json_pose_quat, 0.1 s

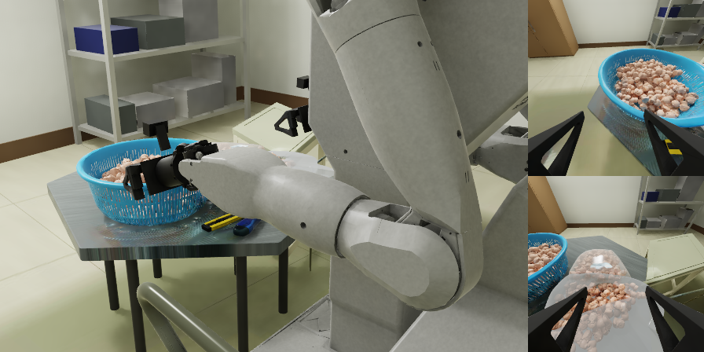R 451 -244 171, 94 0 -35, 0 -100 -1, 89. L 437 234 160, 92 -7 -38, -8 -100 -1, 89. Camera -439 855 571, 62 -69 -36, -75 -66 -1
{"right": {"position": [0.451, -0.244, 0.171], "rotation": [0.004, -0.822, 0.002, -0.570], "gripper": 0.089}, "left": {"position": [0.437, 0.234, 0.160], "rotation": [0.015, 0.831, -0.036, 0.555], "gripper": 0.089}}

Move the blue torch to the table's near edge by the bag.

{"right": {"position": [0.452, -0.246, 0.172], "rotation": [0.003, -0.822, 0.003, -0.570]}, "left": {"position": [0.413, 0.211, 0.155], "rotation": [0.019, 0.841, -0.133, 0.523], "gripper": 0.082}}
